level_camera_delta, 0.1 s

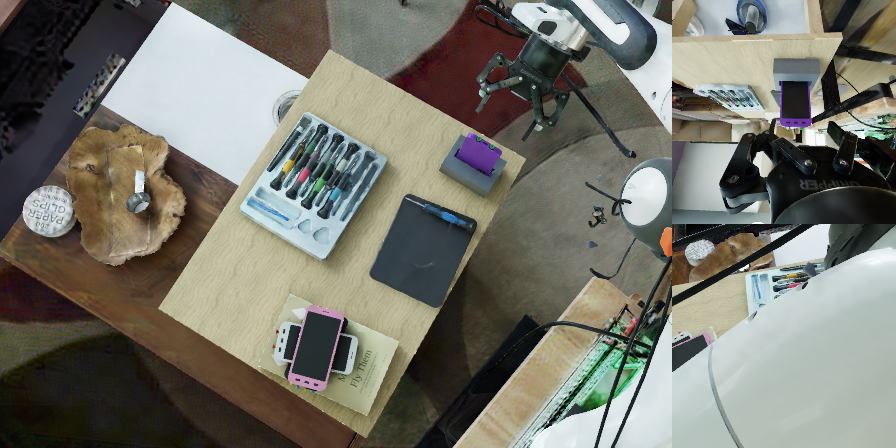R 284 1262 479, -44 62 -65, 83 -1 -56, 88. Camera 1643, 0 97 24, 100 0 0

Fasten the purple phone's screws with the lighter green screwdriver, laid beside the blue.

R502499512500500500500
